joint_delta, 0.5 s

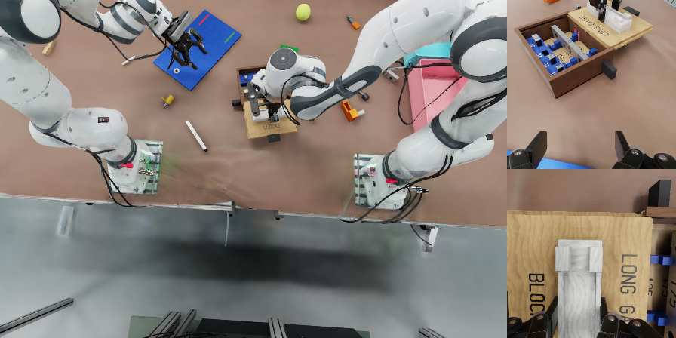R joints 14 21 51 -133 -30 144 -15, 199 -38 83, 0 3 -100, 97 22 0, 41. L joints 7 9 -23 -137 -51 127 135, 394 258 126, -27 -62 -73, -92 39 1, 73. Camera -246 9 1035, 22 1 -98, 6 -100 0

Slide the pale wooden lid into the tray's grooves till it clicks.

R507501492507498493508459 L500500500500500500500501
